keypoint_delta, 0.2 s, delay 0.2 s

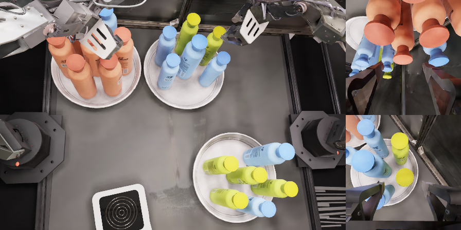R 266 615 407, -40 88 26, 54 0 84, 65. L -54 587 340, 41 82 39, -68 0 73, 64. Camera 846, 17 96 24, 99 -17 0

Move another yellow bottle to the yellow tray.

R494508507499501494504501501 L502497524488500504500501503
